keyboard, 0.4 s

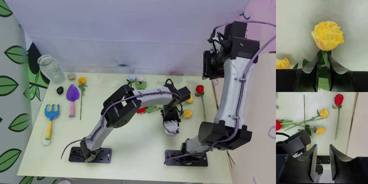R 290 569 420, 1 89 46, 100 1 -3, 26. L 175 851 333, 19 92 -34, -98 18 -6, 15. Camera 870, 0 86 52, 100 0 0

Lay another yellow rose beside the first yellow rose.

R> x1 L> a1 r6 x15
